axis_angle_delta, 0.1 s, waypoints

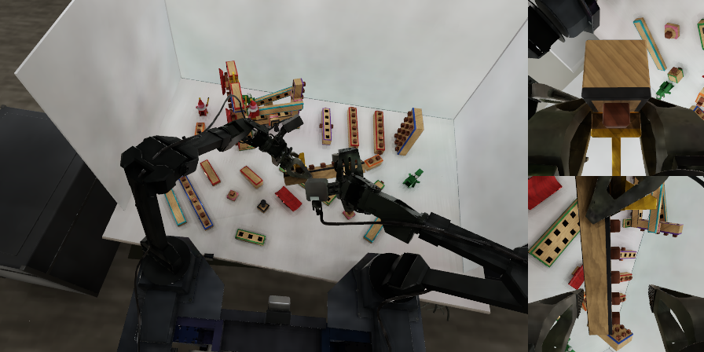R 247 -142 291, 74 11 -66, 63 19 75, 66. L 255 -63 240, -31 -83 -47, 73 11 -67, 31. Camera -197 31 996, 50 3 -87, 7 -100 1

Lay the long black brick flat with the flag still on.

right position: 0.5 -0.8 2.4; rotation: 0.47 0.21 -0.85 3.5; gripper: 6.7
left position: -0.1 -1.0 -0.6; rotation: 0.03 -0.85 -0.53 2.8; gripper: 0.0
